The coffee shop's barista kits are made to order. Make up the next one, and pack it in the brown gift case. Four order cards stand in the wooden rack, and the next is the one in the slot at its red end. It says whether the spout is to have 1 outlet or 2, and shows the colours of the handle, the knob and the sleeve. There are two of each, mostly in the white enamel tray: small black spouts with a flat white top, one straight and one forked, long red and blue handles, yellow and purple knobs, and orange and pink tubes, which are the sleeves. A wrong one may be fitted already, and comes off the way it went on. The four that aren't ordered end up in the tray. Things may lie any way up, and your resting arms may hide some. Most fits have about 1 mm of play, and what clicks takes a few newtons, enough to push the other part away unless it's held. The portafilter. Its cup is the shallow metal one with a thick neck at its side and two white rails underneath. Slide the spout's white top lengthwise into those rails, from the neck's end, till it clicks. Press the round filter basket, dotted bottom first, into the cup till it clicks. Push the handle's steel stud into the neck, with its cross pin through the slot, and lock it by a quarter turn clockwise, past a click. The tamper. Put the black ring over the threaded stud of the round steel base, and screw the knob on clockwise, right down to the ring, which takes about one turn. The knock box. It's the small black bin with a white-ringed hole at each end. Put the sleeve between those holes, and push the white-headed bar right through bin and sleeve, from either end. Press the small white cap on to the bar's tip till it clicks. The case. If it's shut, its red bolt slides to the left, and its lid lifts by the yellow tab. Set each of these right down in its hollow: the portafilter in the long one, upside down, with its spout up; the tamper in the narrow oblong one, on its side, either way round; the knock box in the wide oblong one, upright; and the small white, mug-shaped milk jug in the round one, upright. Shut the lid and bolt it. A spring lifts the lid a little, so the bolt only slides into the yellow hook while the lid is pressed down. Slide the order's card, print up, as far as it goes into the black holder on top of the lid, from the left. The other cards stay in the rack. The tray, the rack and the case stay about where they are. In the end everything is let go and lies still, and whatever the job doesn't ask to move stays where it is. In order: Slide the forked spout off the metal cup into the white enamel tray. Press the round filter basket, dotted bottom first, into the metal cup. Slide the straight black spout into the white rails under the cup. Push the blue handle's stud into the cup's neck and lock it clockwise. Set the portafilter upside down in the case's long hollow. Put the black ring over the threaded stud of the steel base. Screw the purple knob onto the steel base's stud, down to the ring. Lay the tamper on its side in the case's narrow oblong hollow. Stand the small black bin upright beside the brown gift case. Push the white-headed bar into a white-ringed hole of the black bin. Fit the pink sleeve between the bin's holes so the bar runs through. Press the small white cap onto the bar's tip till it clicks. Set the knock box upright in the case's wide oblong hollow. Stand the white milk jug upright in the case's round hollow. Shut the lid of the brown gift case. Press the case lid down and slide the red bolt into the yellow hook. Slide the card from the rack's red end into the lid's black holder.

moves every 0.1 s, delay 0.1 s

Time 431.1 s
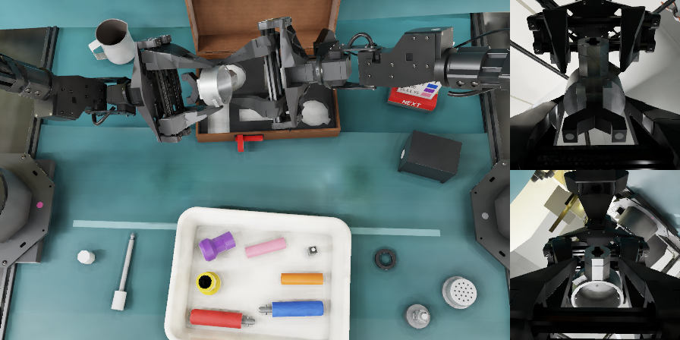C573 R480649332405530509513562423043 L480641326594468490487437576054

R498503502501501499460
R499502501500501500472
R499502500501500499473
R499502499501500499473
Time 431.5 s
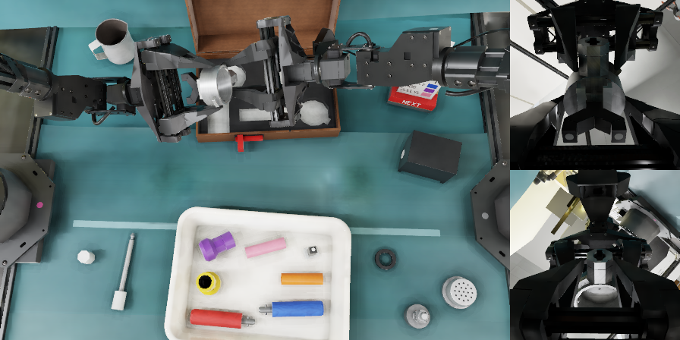C573 R480649333405530510512562423028 L480641326594469490487436576054

R499502499500500499474
R499501498
R499501498
R500502498
R500502498
R499501498
R500502498
R500502498
R500502498
R500502498
R500502498
R500502498
R500502498
R500502498
R500502498 L500500499499500500515
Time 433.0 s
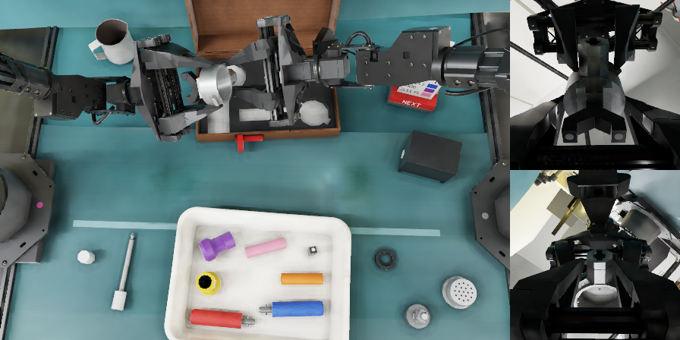C573 R480649333405531510512562423028 L480641326594468491486437576054

R500502498 L500500499499500499515
R500502498 L500500499500500500512
R500496500500500501477 L499502501
R501496502500500501477 L489510512499496503500
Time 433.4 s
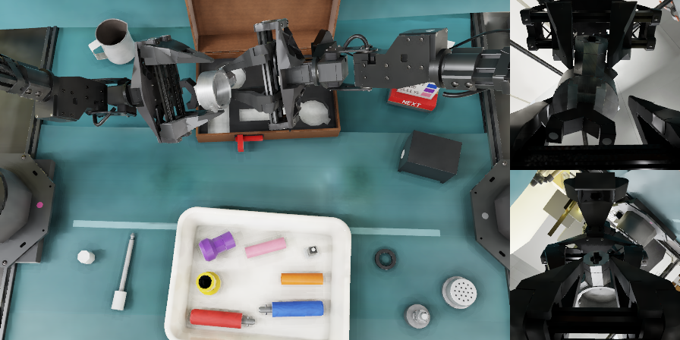C573 R479650332406532510513563423024 L480640325594467491486438577068

R501496502500500501477 L479517522498492505500
R501496502 L468521523498492505500
R500496501 L461520521498493503500
R500496499 L457518517498494502500
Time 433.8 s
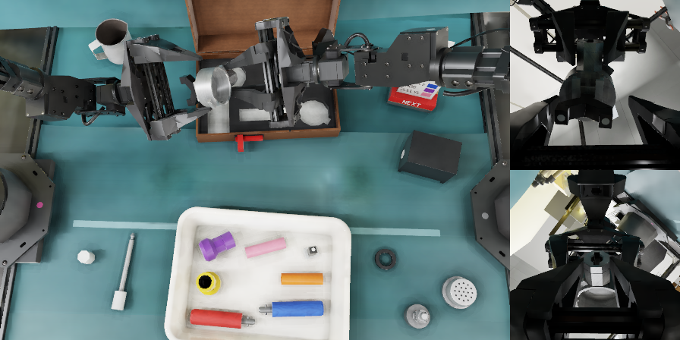C573 R480650333406532510513563423024 L472644330595470496484439577068

R500497498 L457519512498496501500
R499503494497500500490 L469512496501502499500
R498508490495499499490 L480505482503508498500
R496511484482501501490 L490504481502508499500
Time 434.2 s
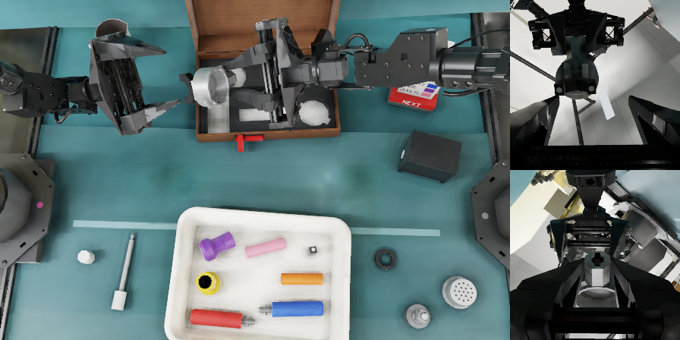C573 R479650331405531508513561422023 L461646331594468494483437576068

R496514481471504501490 L495506488500504501500
R496517480464505501490 L497507498501500501500
R497517479463505500490 L497506502503498501500
R499512485465506501490 L498506500514497500500
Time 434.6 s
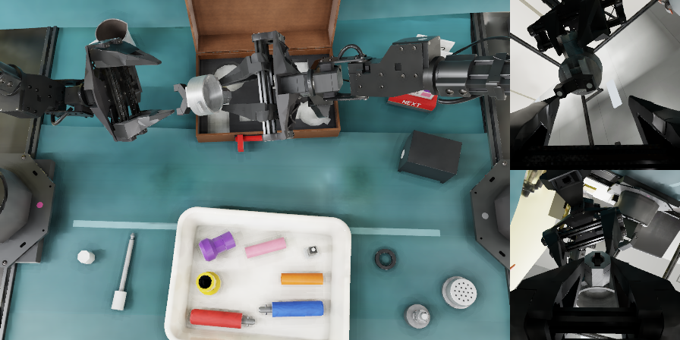C573 R477651325404529501507526404023 L460646328594467490484434574068

R500508490467506501490 L497507498525495499500
R501507497479504500490 L498507497531494498500
R502509500490502499490 L498507498533494498500
R502510501496501498490 L499507497533494497463
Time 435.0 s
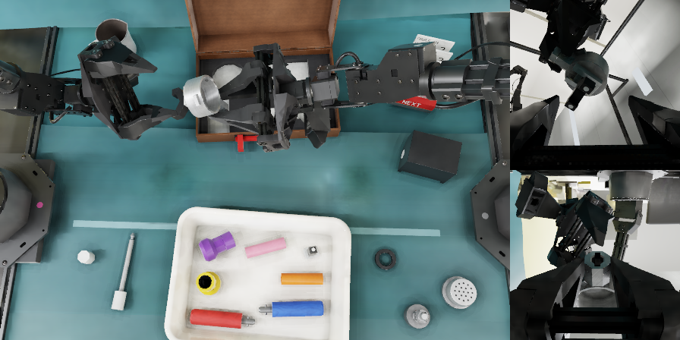C573 R476651322404526497503500400023 L460646326593468485477413544068

R502510502498502498490 L498507498533494497463
R502510502498502498490 L498508496530496497478
R503510502498501498490 L498508493528497497500
R502508501 L499507496517498498500
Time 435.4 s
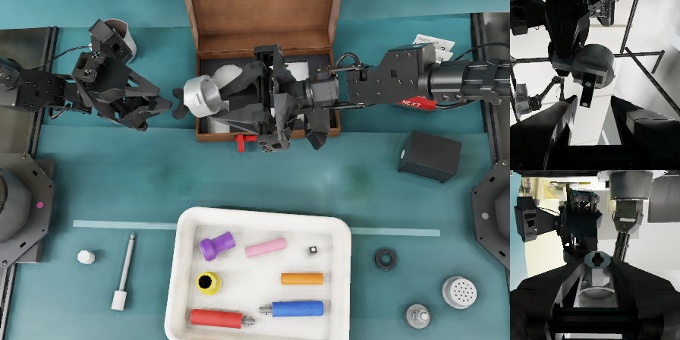C573 R477652322404527498502499400023 L460648324593470478471405506032

R501504501 L499505499507499500500
R501502502 L499505501
L499505501
L499504502
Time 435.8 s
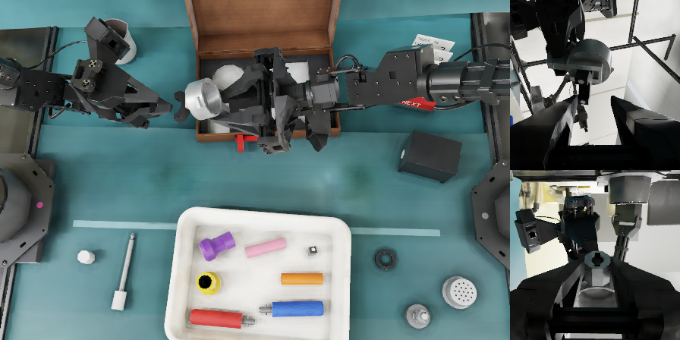C573 R477653322404528497502498400023 L460648324593471476470405500032

L499504502
L499504502
L500503501
L500502501
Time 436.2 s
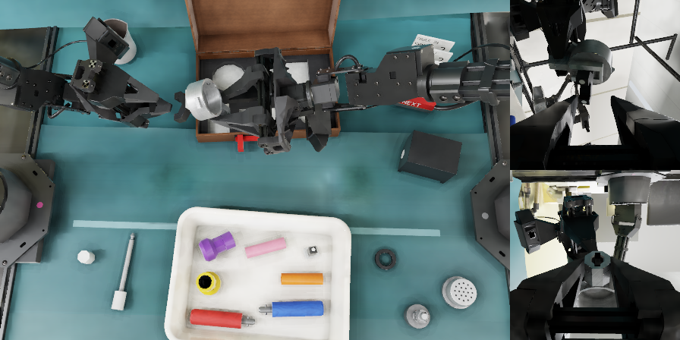C573 R477653322404528497502498400023 L459648324593471477471404500032

hold
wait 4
L511524485494506503500
L522546469488513506500
L520511474497507490500
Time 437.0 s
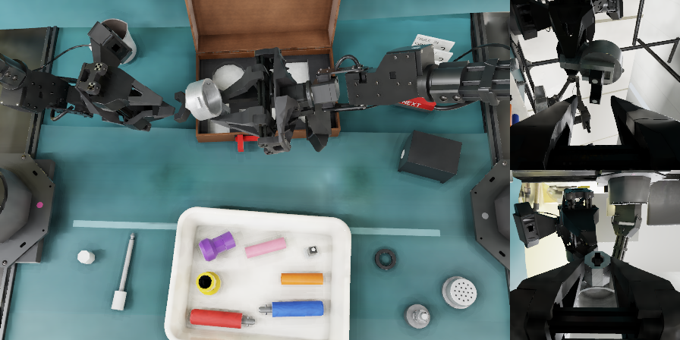C573 R477653322404528497502498400023 L462657321593474474475404507032

L512465486509498472500
L509459503509492476500
L510476508502493489500
R499501497 L510489507499496497500
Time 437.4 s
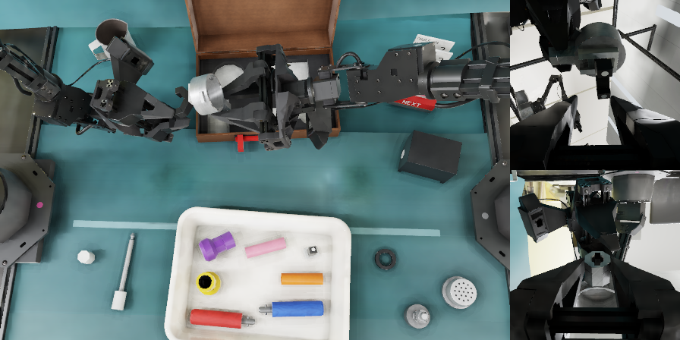C573 R477653324404528499501498400023 L466649320587456477455411499032

R498501494 L507493503499498499500
R498501495 L504495501
R499501498 L502494499
L502494496
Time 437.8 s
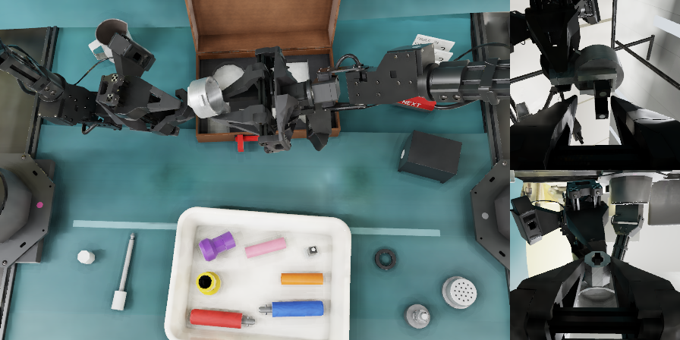C573 R477654322404528497502498400023 L468649322588456480455411499032

L501494496
L501494496501501499469
L501494496501502499469
L501495496500502499483
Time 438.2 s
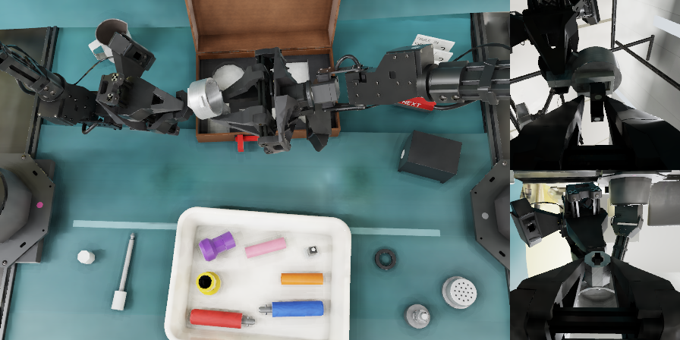C573 R477654322404528497502498400023 L468649322588456480455411498013

L501497496500501499489
L501497497500501499489
L501497497501501499489
L501497497
L501497497
L501498497
L501498497
L501498497
L501498497
L501498497
L501498497
L501498497
L501498497
L501498497
L501498497
L501498497
L503502497500501500490
L504507497499502501490
L506512496
L508517496
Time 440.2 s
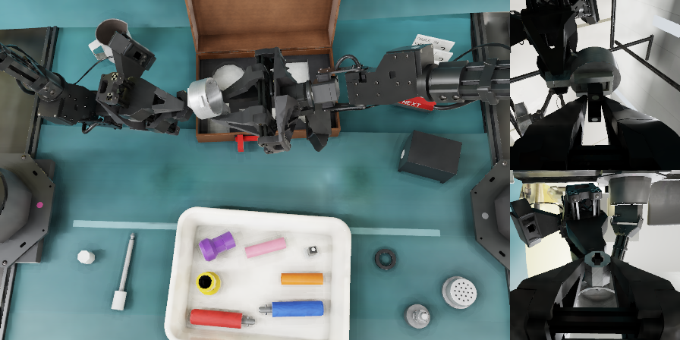C573 R477654322404528497502498400023 L468649322587455480454411499013

R499498500 L510521495
R499496500 L511525495499502503490
R497493499 L512527494499502504490
R497493499 L511526495
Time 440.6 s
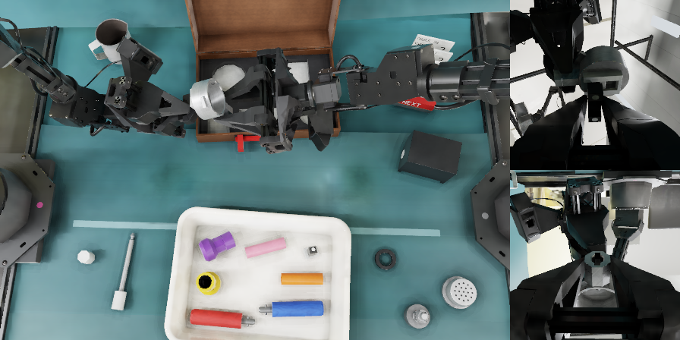C573 R478655323405530498502498400023 L471654322587455480454411500013

R497493499 L508517496501500501490
R497493499 L505508497502499499490
R497493499 L503506497
R497493499 L503505497
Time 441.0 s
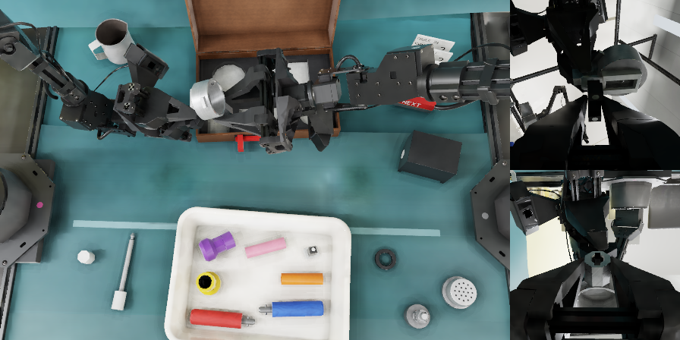C573 R478655323405530498502498400023 L472656322587455480453412499013

R497493499 L503506497
R497493499 L503505497
R497493499 L503505497
R497493500 L503505497
R497493499 L503505497
R497494499 L503505497
R497493499 L503505497
R497494499 L503505497
R497493499 L503505497
R497493499 L503505497
R497493499 L503505497
R497494499 L503505497
R497493499 L503505497
R497493499 L500500499501500500490
R497493499 L497494502501499500490
R497493499 L497496501501500502490
R497494499 L497499501500500504490
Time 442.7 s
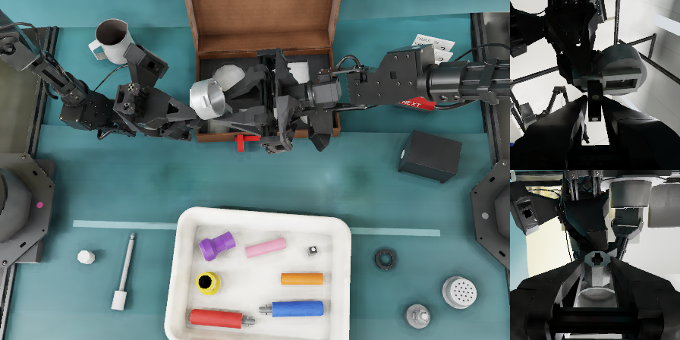C573 R478655323404529498502498400023 L472656322587455479454411498013

R498495499 L499506499499501505490
R497495499 L501512498498501505490
R498495499 L501511498498500504490
R498495499 L500509499499500503490
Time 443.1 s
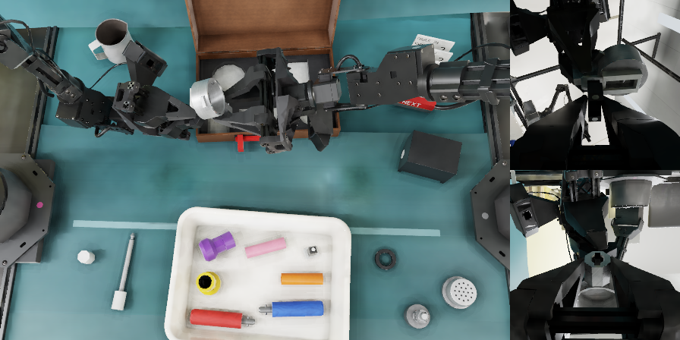C573 R478655323404529498502498400023 L472656322588457479456410498013

R498495499 L500508499
R498495499 L500509499
R498495499 L500509498
R498495499 L500508499
R497494499 L500508499
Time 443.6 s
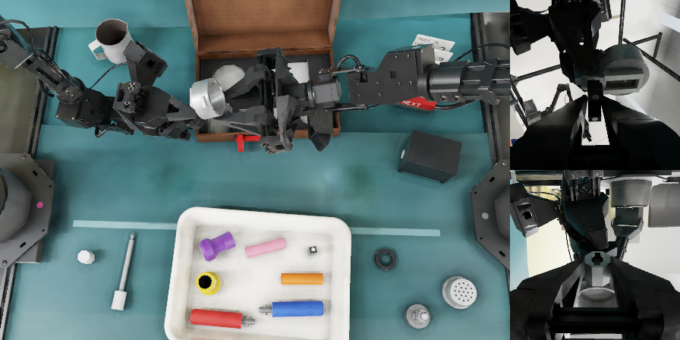C573 R478655323404529498502498400023 L472657322588458479457410498013

R498495499 L499506500
R498496500 L499503501
R499498500 L498503502
L498502502
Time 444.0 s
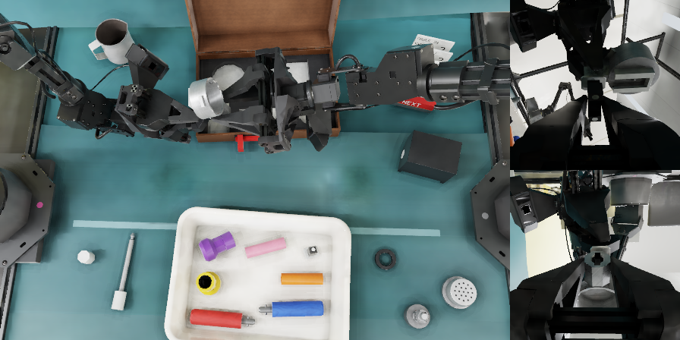C573 R477654322404528498502498400023 L472658321589459478458409499013

L498501502
hold
hold
hold
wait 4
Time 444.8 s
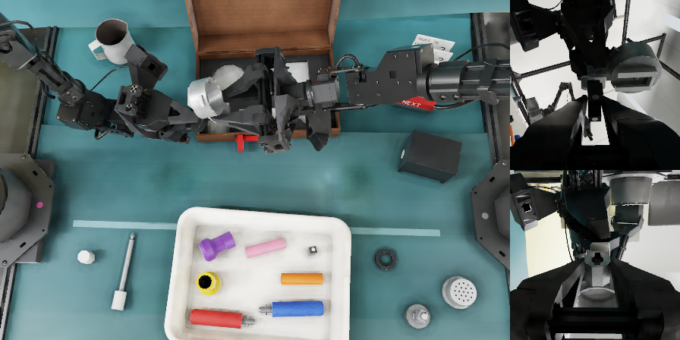C573 R477654323404528498502498400023 L472658322589459479458409499013

hold
L492506509498496502490
L485511517496493504490
L478489510502496498490
L475464496508501491490
L477452491508503491490
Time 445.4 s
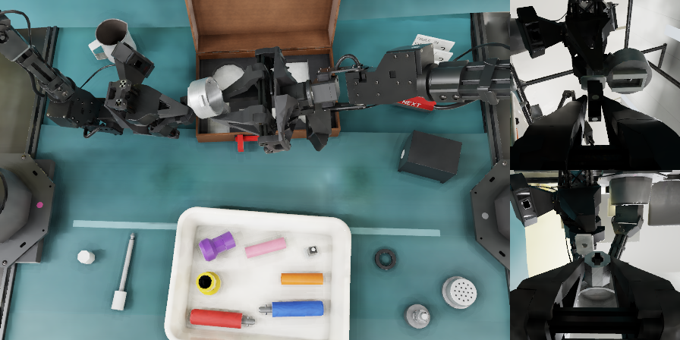C573 R477654323404528498502498400023 L465656325589458483457410496013

L480454493505502495490
L481451493505501497490
L482446491507501496490
L486436483510503495490
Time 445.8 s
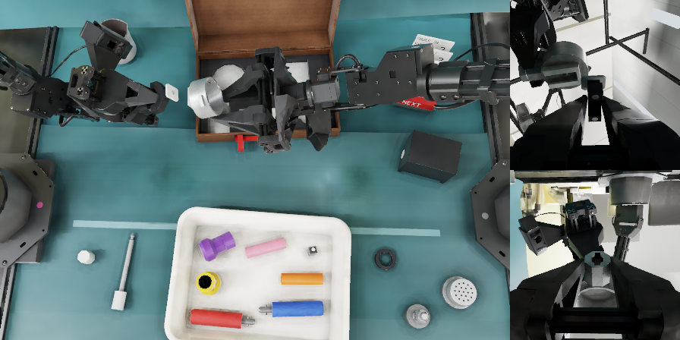C573 R477654323404528498502498400023 L458638322586454477451413490013

L490429477511506494490
L506450476503512502490
L521473478495517511490
L522488464500526514490
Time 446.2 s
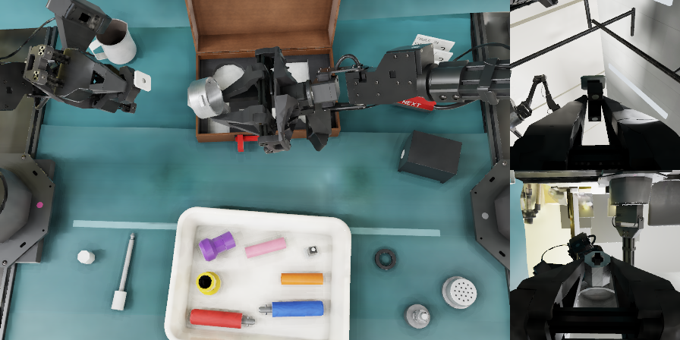C573 R477654323404528498502498400023 L458621314583457465452412495013

L514492449508532512490
L504495443514535511490
L498498442517536511490
L492503448520533512490
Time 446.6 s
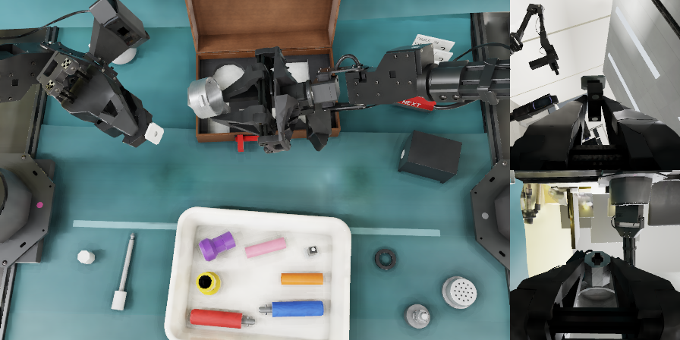C573 R477654323404528498502498400023 L460621295567476430468405502013

L488505452522532512490
L485508460524529513490
L482510466526528514490
L482511476529525514490
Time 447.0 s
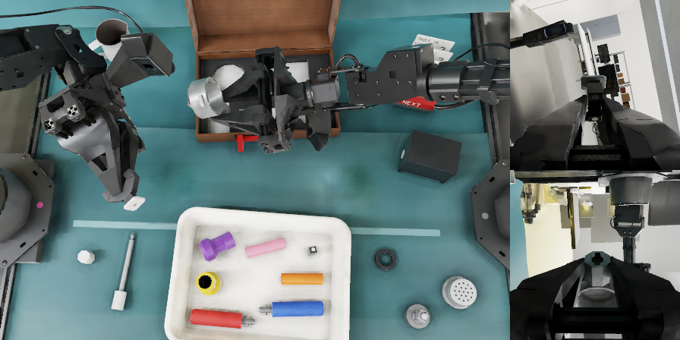C573 R477654323404528498502498400023 L453626280537509407485402485013

L482511483531522513490
L484510492533518512490
L486509500535515511490
L487514514533508513490
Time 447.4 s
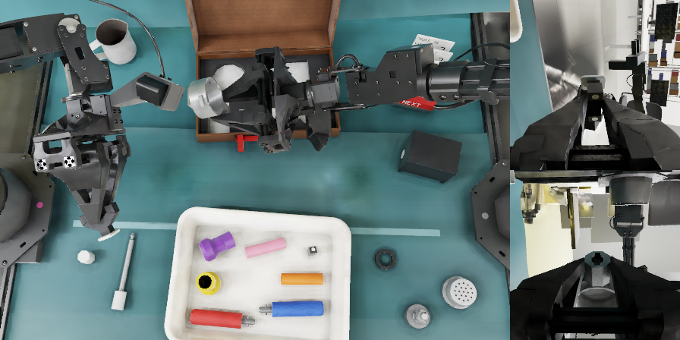C573 R477654323404528498502498400023 L445632276507549413496413451013

L487520525530502515490
L495513521519499509490
L502502510509499502490
L506496503503499498490
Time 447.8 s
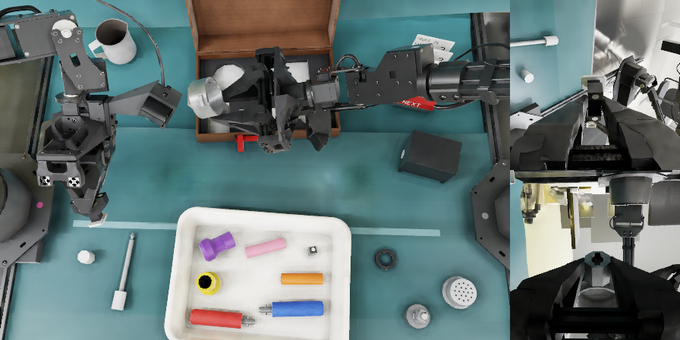C573 R477654323404528498502498400023 L440639282496569428506428431013

L507494501
L507494500
L508493499
L507494499
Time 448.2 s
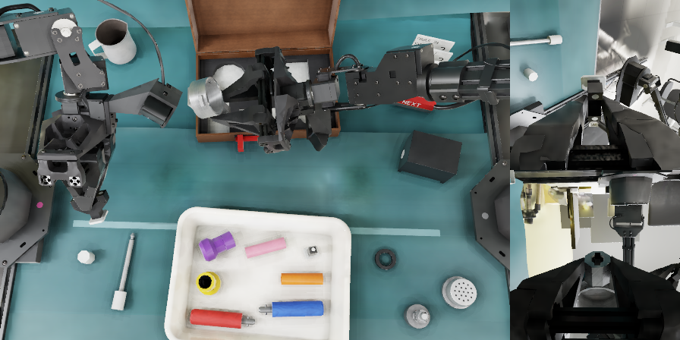C573 R477654323404528498502498400023 L441638283497570429506429430013

L504496499
L502498499
hold
hold
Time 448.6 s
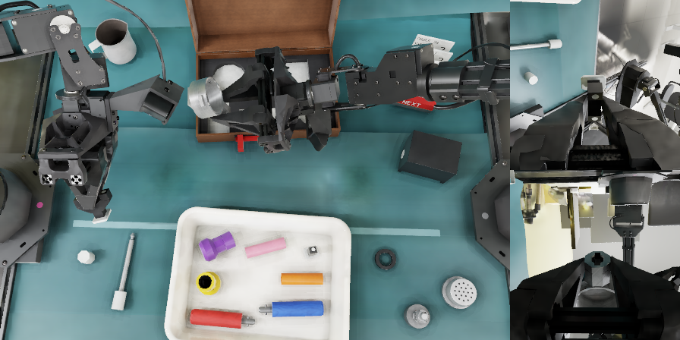C573 R477654323404528498502498400023 L442637282498570429505429430013

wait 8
L503490495504504496490
L507481490507508493490
L504482502520507496490
L500488519532502500490
L504488531538498501490
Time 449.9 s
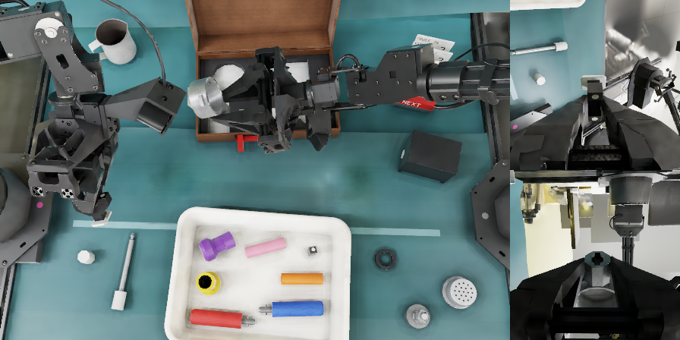C573 R477654323404528498502498400023 L443632283497583445498445417013

L510486535539496500490
L526502534537493504490
L540520533534490509490
L551535514523490510490
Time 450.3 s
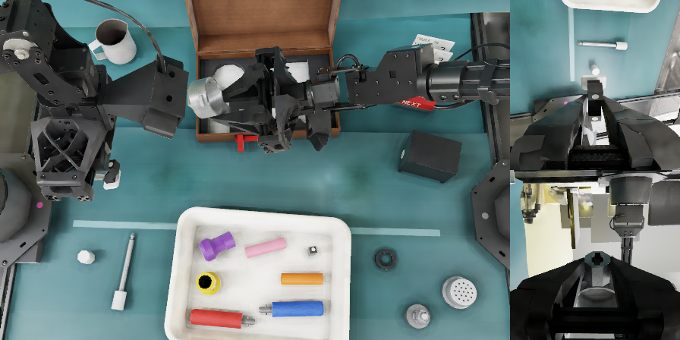C573 R477654323404528498502498400023 L450631293494599485507486401013

L554541497514492508490
L552546480506494506490
L549549470502495505490
L544552464500495504490
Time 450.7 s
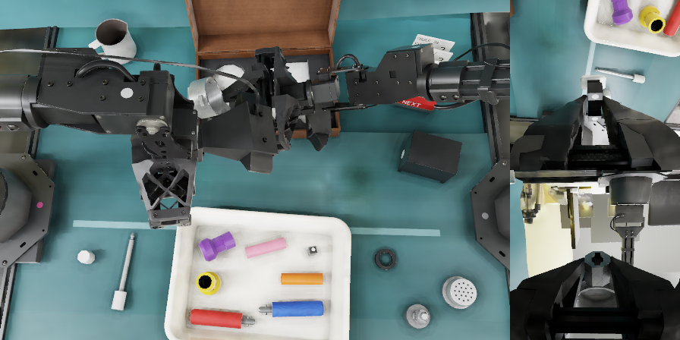C573 R477654323404528498502498400023 L469647288486599494516496401013

L539553462500495504490
L534556460500496505490
L530556459501496504490
L524558458501495504490
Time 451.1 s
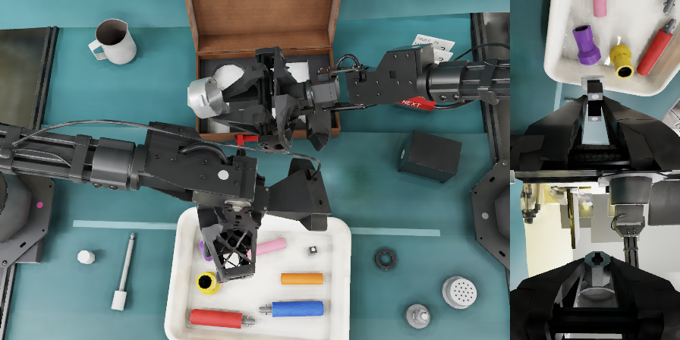C573 R477654323404528498502498400023 L481666273480598492522496403013

L520559457501495504490
L514551467501494503490
L510541476501492502490
L509528488501493500490
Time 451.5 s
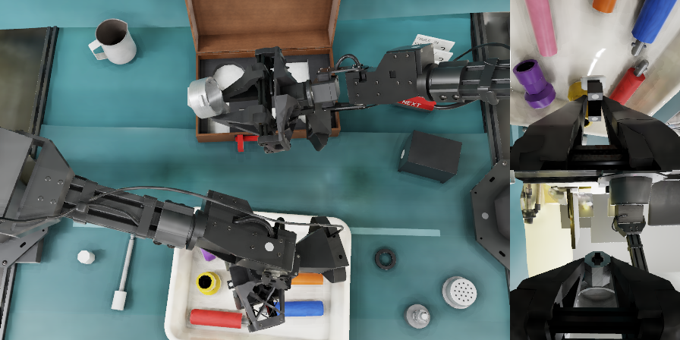C573 R477654323404528498502498400023 L486686259476596490529498404013

L508520496501494498490
L507512501501497497490
L506509503501498497490
L503506503
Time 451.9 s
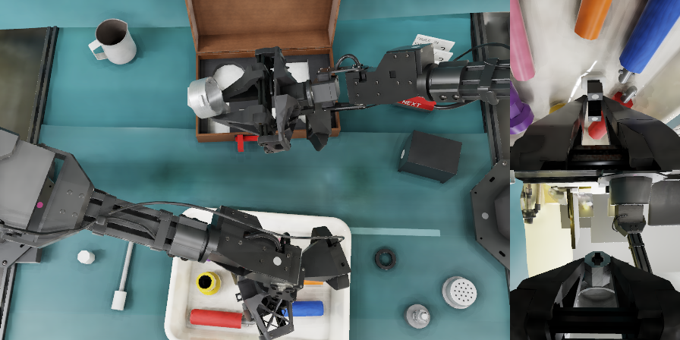C573 R477654323404528498502498400023 L489691257478597488533496406013

L501504504501499499490
L500501504
L500500504
L500500505
L500500505
L500500504
L500501503
L500501503
L500501503
L500500503
L500501503
L500501503
L500500503
L500500503
L500501503
L500501503
L499501502
L500500502
L500501503
L500501503
R490483505502499504490 L501501502
R480466510504498508490 L502500501501500499490
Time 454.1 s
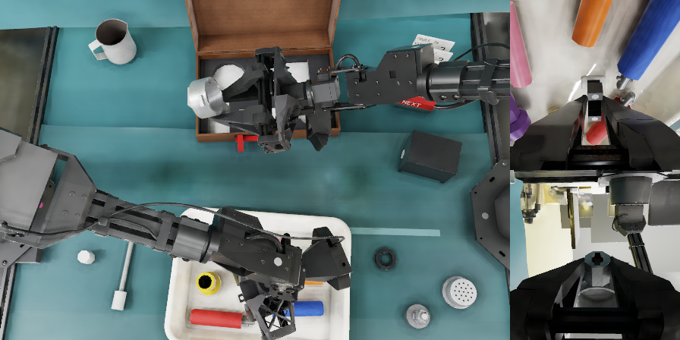C573 R476652323404527497502499400023 L489692257479597488534496406013

R478456495507486509490 L502499501
R481456479508475507490 L501499501500500499490
R493475471510469497490 L501499501500500499515
R502495472513468488490 L501499501500500499515
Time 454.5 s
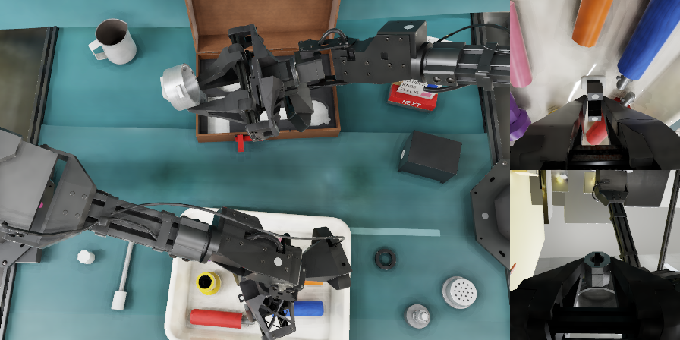C573 R470635316405519475527507404023 L490692257479597488534496406015

R510522476515471478490 L501499502500500500512
R515540479517473472490 L499499502
R524560478517475467490 L507488502500500497500
R530572473517476465490 L517476502499499493500
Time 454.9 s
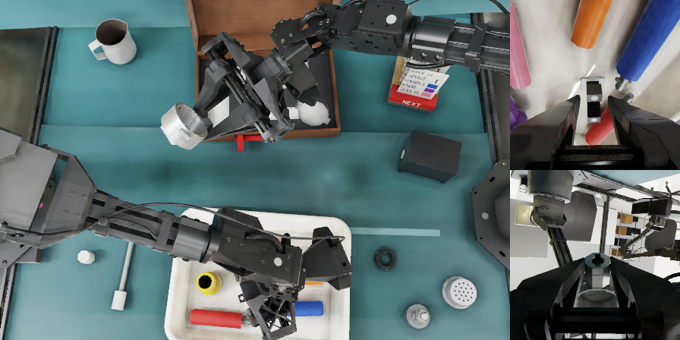C573 R475644307429551452560508421023 L490692257480597488534495406027

R531579475519480466490 L519464503499499494500
R530579481521483468490 L517456505499499495500
R529576495524486472490 L506461507500500500500
R529571504527487474490 L496470507501500503500
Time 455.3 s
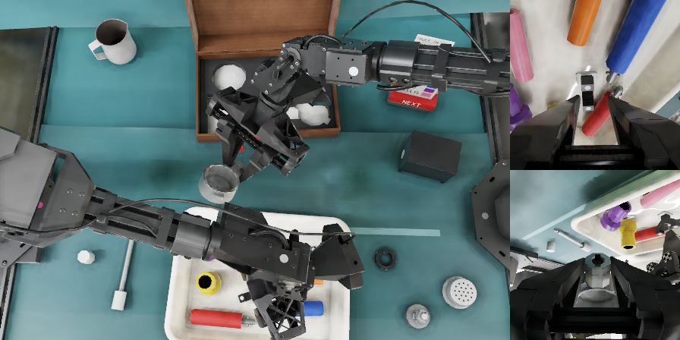C573 R487670299467584456578498437023 L493683257482597487533494406027

R529564518528490477490 L496480506
R529557529528492479490 L501485504
R518538530522496488490 L504487503
R509524527516498495490 L505487503
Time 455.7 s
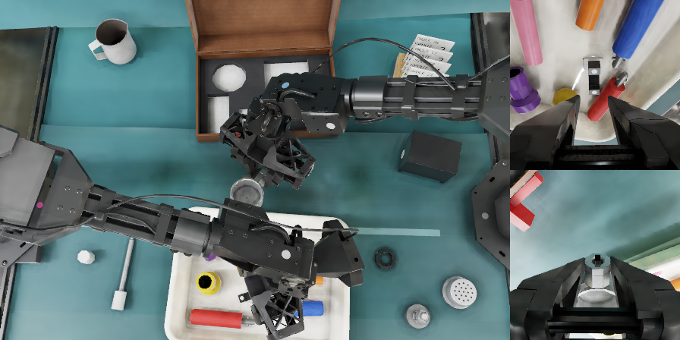C573 R495687307492598484583498444023 L491681258477597489533497406027

R504514514508498498490 L505487503
R504512505504499497490 L505488503
R505511501 L504490502
R504510500 L502494501
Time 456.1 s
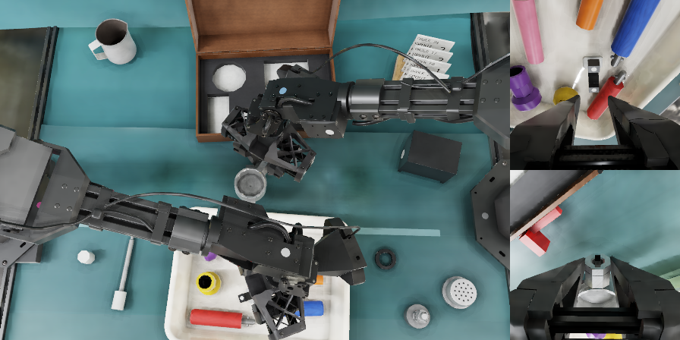C573 R496688310492599491583502445023 L492679258479597488533496406027

R503510499 L501497501
R503510499
R503508499
R502505499
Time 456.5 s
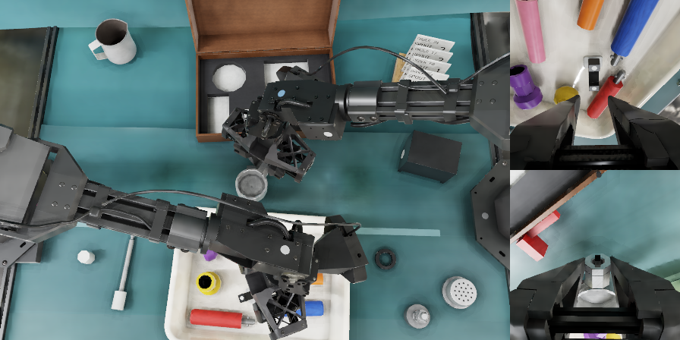C573 R496690310493599491584500445023 L492678258480597488534496406027

R501503500
hold
hold
hold
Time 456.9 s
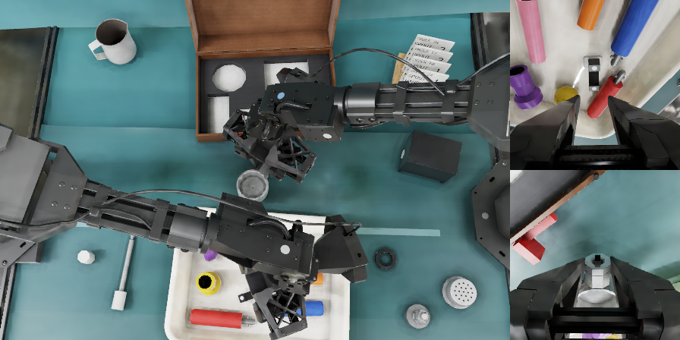C573 R496690310494599491584500445023 L493678258480597488534496406027

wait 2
R502505500499500499490
R504511498499499498490
R503512500
R501509502501499500490
R499505502
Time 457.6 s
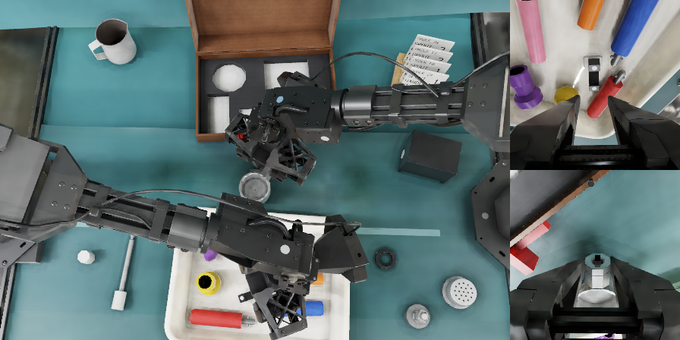C573 R497694310496599491583499445023 L493678258480597488534496406027

R498502502
hold
hold
hold
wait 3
